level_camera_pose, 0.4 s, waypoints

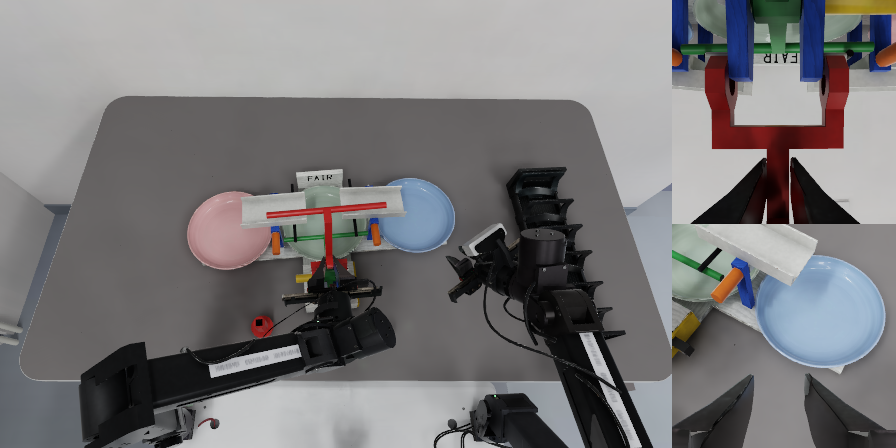R 238 705 270, -41 71 58, 82 0 58, 30. L -3 714 261, -10 35 93, -99 1 -10, 12. Camera 896, 1 90 43, 100 -1 0
R559676317459571558582500558030 L499678315490535593401501490012

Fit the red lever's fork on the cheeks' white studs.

R559676317460571558582500558030 L499681315491535593401501490000
